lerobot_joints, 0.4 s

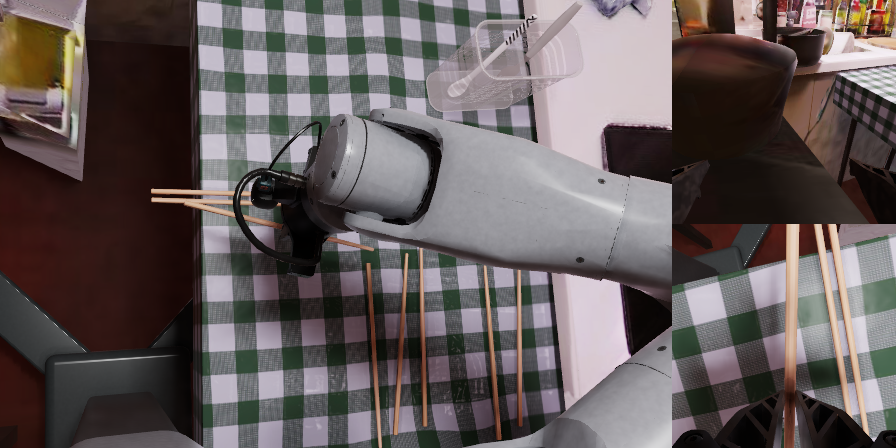R joints 9 -30 -44 -122 56 52 17, 265 -187 85, -2 7 -100, 97 -24 -4, 5. L joints 160 -58 -134 -107 -48 -12 -45, 244 398 178, 88 -37 -30, -38 -92 3, 83. Camera 150 14 857, 14 -32 -94, -6 -95 31
{"right_j1.pos": 8.6, "right_j2.pos": -30.0, "right_j3.pos": -43.9, "right_j4.pos": -122.4, "right_j5.pos": 55.6, "right_j6.pos": 52.1, "right_j7.pos": 16.7, "right_grip.pos": 6, "left_j1.pos": 159.6, "left_j2.pos": -57.6, "left_j3.pos": -133.7, "left_j4.pos": -107.4, "left_j5.pos": -48.0, "left_j6.pos": -12.5, "left_j7.pos": -44.7, "left_grip.pos": 100}

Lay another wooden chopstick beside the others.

{"right_j1.pos": 13.2, "right_j2.pos": -40.5, "right_j3.pos": -46.0, "right_j4.pos": -124.3, "right_j5.pos": 52.7, "right_j6.pos": 53.1, "right_j7.pos": 19.1, "right_grip.pos": 0, "left_j1.pos": 159.6, "left_j2.pos": -57.6, "left_j3.pos": -133.7, "left_j4.pos": -107.4, "left_j5.pos": -48.0, "left_j6.pos": -12.5, "left_j7.pos": -44.7, "left_grip.pos": 100}
